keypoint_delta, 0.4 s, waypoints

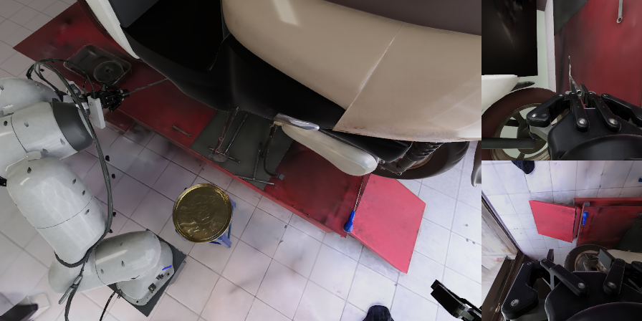R 467 566 -79, 25 88 41, -85 -1 53, 89. L -508 800 666, 64 41 65, -25 91 -34, 16. Camera 1296, 0 92 39, 100 0 0

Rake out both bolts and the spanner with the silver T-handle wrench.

L497510503506482508498510496
